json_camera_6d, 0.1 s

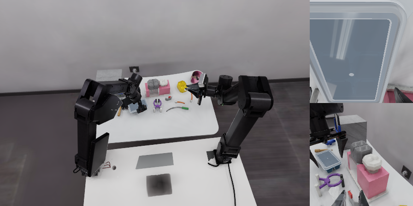R 178 -82 906, -94 -19 30, 31 -85 43, 14. L -76 0 1004, 26 35 90, -35 -83 43, 87. Camera 931, -2 -46 -89
{"right": {"position": [0.178, -0.082, 0.906], "rotation": [-0.168, -0.492, -0.854, 0.309, -0.849, 0.428], "gripper": 0.014}, "left": {"position": [-0.076, 0.000, 1.004], "rotation": [-0.900, 0.424, 0.099, -0.345, -0.835, 0.430], "gripper": 0.087}}

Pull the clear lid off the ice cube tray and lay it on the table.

{"right": {"position": [0.178, -0.082, 0.906], "rotation": [-0.168, -0.492, -0.854, 0.309, -0.849, 0.428], "gripper": 0.016}, "left": {"position": [-0.075, 0.001, 1.004], "rotation": [-0.901, 0.423, 0.099, -0.345, -0.834, 0.430], "gripper": 0.084}}
